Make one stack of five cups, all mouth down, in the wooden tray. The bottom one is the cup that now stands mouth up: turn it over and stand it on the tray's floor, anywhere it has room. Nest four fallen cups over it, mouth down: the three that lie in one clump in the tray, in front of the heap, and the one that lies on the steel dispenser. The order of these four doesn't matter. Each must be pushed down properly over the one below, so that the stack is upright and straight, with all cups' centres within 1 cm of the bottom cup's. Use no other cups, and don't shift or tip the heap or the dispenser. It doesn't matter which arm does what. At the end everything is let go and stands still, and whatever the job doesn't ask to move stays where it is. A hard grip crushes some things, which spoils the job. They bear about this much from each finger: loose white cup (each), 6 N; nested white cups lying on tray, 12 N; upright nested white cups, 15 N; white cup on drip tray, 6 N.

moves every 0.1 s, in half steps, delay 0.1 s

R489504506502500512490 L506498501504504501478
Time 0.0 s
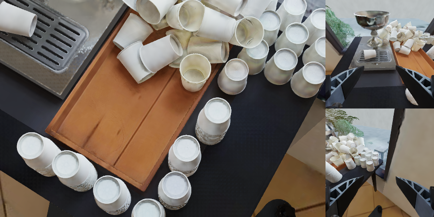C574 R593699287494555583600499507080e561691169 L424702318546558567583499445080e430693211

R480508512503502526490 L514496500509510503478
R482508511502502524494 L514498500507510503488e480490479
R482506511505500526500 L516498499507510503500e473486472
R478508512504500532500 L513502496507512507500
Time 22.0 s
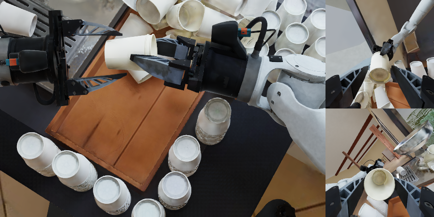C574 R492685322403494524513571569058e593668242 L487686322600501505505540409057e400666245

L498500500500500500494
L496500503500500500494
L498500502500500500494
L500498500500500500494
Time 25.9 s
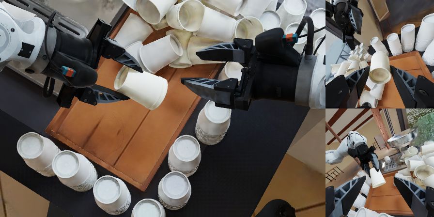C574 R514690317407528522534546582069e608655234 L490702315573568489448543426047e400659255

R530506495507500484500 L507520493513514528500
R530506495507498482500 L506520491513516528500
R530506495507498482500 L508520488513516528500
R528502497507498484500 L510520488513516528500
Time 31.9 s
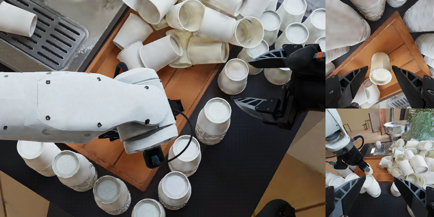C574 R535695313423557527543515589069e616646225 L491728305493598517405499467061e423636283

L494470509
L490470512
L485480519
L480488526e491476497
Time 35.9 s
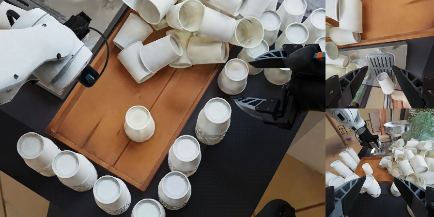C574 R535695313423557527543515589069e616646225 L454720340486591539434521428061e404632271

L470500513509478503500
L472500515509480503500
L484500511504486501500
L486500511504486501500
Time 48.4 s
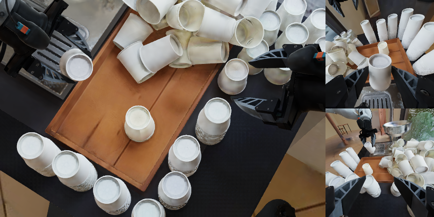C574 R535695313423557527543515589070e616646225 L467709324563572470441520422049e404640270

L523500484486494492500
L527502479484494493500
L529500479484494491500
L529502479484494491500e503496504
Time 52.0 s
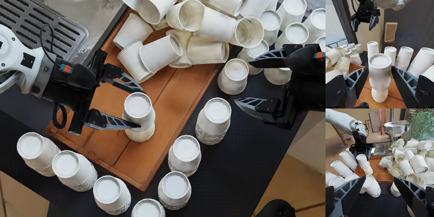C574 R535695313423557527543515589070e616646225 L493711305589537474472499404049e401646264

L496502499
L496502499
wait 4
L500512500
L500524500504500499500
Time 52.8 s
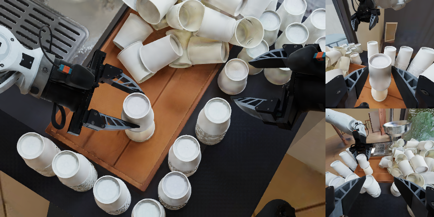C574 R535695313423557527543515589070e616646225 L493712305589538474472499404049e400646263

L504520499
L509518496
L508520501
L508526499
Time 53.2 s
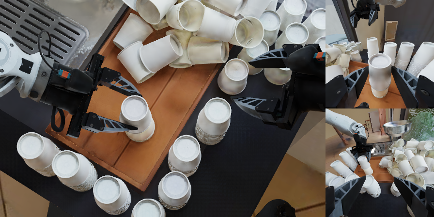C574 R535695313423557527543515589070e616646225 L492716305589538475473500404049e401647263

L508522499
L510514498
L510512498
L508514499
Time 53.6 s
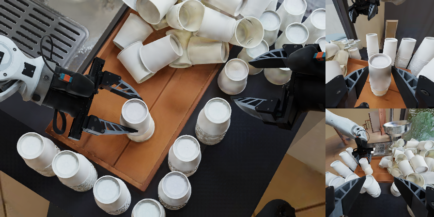C574 R535695313423557527543515589070e616646225 L492720305589538475473500404049e403649264

L508516499
L508514501
L510512498
L510512498
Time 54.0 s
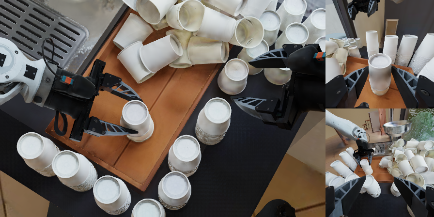C574 R535695313423557527543515589070e616646225 L492723305589538475473500404049e404650265

L510512498
L508510501
L508508499
L510506498
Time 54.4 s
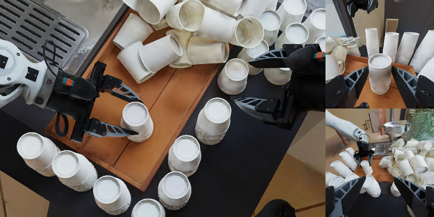C574 R535695313423557527543515589070e616646225 L492725305589538475473500404049e405652265

L510508498
L510508500
L508510499
L508508499
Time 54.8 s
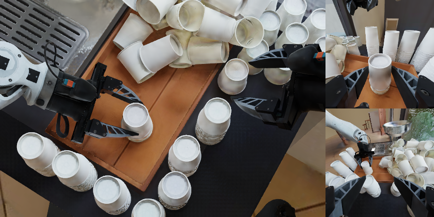C574 R535695313423557527543515589070e616646225 L492727305589538475473500404049e405652266

L508510499
L510508498
L510508498
L510506498
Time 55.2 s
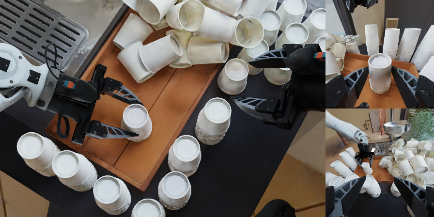C574 R535695313423557527543515589070e616646225 L492728305589538475473500404049e406653266

L510502498
L509502496
L509502496
L508502499
L508502499
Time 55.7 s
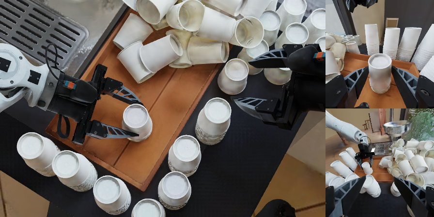C574 R535695313423557527543515589070e616646225 L492729305589538475473501404049e406654266

L506500497
L504500497
hold
hold
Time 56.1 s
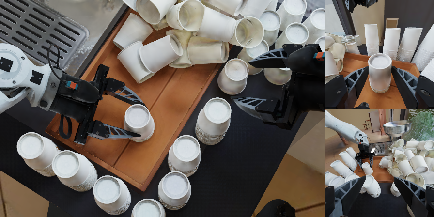C574 R535695313423557527543515589070e616646225 L493729305589538475472501404049e407654266

hold
L500500500500500500514
L500500500500500500513
L500498502502500500507
hold
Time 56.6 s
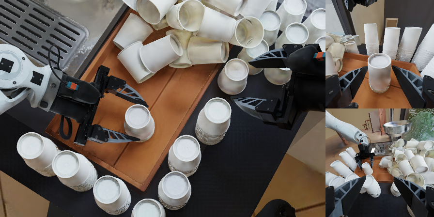C574 R535695313423557527543515589070e616646225 L493729305589538474472500404061e407654266

hold
hold
L494488503
L489478504
L481472507
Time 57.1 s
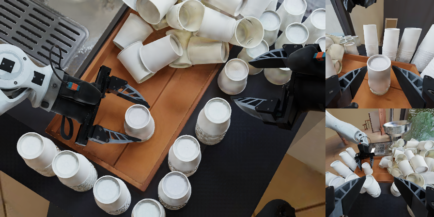C574 R535695313423557527543515589070e616646225 L493728304589538474471501404061e407653266

L479472510
L485482507
L491482508
L495476507
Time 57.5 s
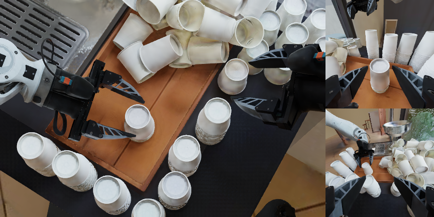C574 R535695313423557527543515589070e616646225 L491723305589538474472501404061e404651265

L495468509
L497468509
L497470509
L497470509
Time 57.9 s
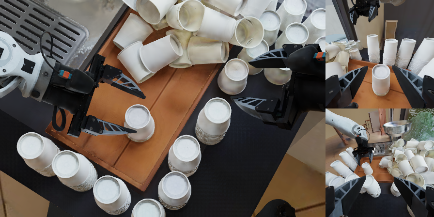C574 R535695313423557527543515589070e616646225 L492718306589538474472501404061e403649265

L495480505
L498482511496492501500
L503482518492486501500
L506478521492484501500
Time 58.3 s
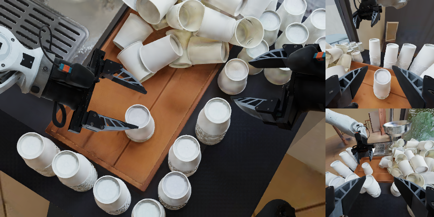C574 R535695313423557527543515589070e616646225 L493714308590537476475498403061e402647264

L506478521492484501500
L503484516494488501500
L503484516494488503500
L504482520493486507500
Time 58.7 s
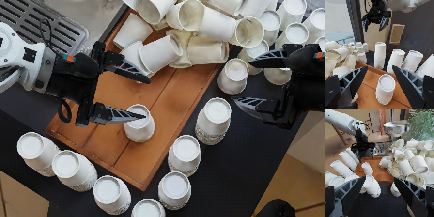C574 R535695313423557527543515589070e616646225 L495710311591537482484493402061e400646263

L506478523493484507500e490498488
L506480521493484505500e492500489
L505486517494484509500
L505488519492484514500
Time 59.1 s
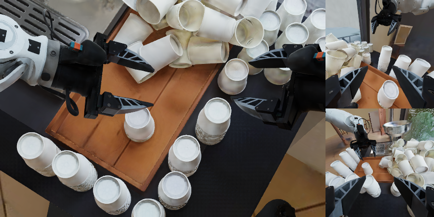C574 R535695313423557527543515589070e616646225 L497707315591541490495486401061e399645262

L508480523494484513500
L503484516497488509500
L503486518498488513500
L502490524498484521500
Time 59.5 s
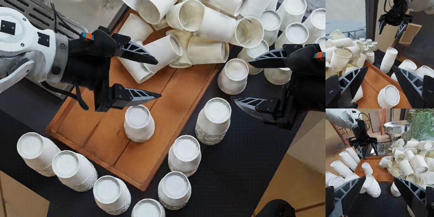C574 R535695313423557527543515589070e616646225 L500705318587549497506482402061e399643262

L506486523501488518500
L508490523502488522500
L511496527503484528500
L515492516503492516500
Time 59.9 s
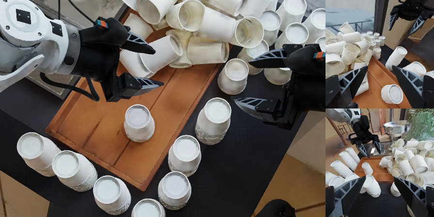C574 R535695313423557527543515589070e616646225 L500704323577563506521483404061e399641264

L512498512503492518500
L508510521505486528500
L515506518509488529500
L511510516510486531500
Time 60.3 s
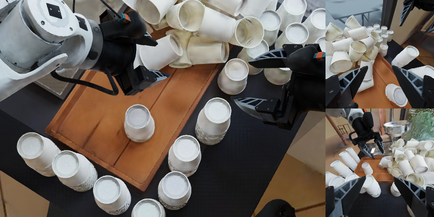C574 R535695313423557527543515589070e616646225 L501706327564575515532491406061e402640268

L510514512510486531500
L512514510510488531500
L509506505505494517500
L509508503505496515500
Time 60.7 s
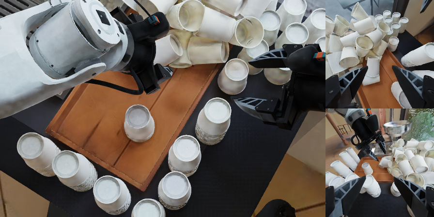C574 R535695313423557527543515589070e616646225 L502709330544586525542505409061e409642273

L500516510508490523500
L509512503507492517500
L506512501507494515500e527480524
L499514504507494519500e532466529
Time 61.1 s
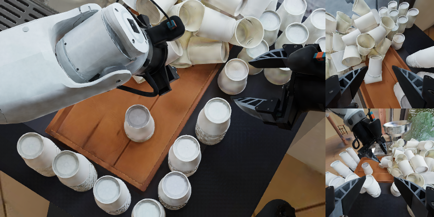C574 R535695313423557527543515589070e616646225 L502711332531589532546515413061e414644276

L501510508507494519500
L501506508506494513500
L501508504504496511500
L499508504504496513500e528478519
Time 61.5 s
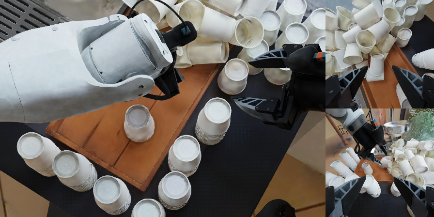C574 R535695313423557527543515589070e616646225 L502713333520591537548524416061e419640281

L501508506506494513500e530476519
L499506508506496511500
L499508506506496511500
L499504504504496509500
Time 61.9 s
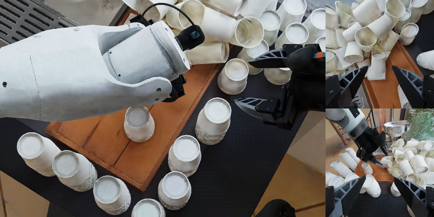C574 R535695313423557527543515589070e616646225 L502715334510591541549531419061e425636284

L502508500501498508500e525470516
L500510502503496508500e529462517
L495504509508496511500
L497506507506496509500
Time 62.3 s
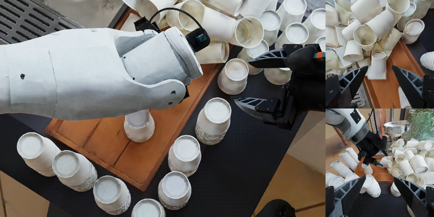C574 R535695313423557527543515589070e616646225 L502717334504590543550536421061e430633287

L501508504504496509500
L501510504504496509500e537468514
L500510502503498508500e537460514
L495498509505500505500
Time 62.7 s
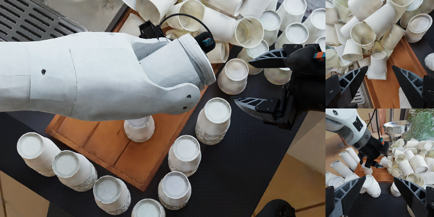C574 R535695313423557527543515589070e616646225 L502719334497589545550541423061e435631288

L497498505
hold
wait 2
L501508506
L504516509502500498500
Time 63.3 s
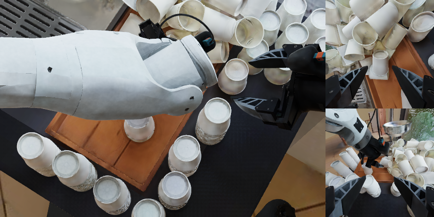C574 R535695313423557527543515589070e616646225 L502719335496588547549543424061e437628289

L503520508
L500516502e515482503
L501514504e517476505
L498508513
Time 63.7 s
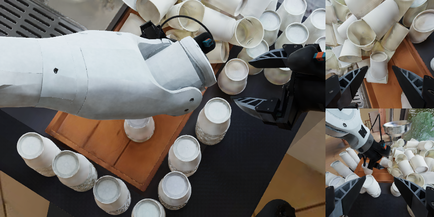C574 R535695313423557527543515589070e616646225 L503722336497588547550542424061e439628290

L498512511502500498500
L499512506
L494516503e513490502
L495514507e515486503
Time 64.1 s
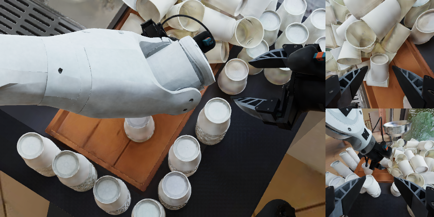C574 R535695313423557527543515589070e616646225 L503724338498588548550542424061e440627290

L497506509
L499506506
L501506504
L501508504
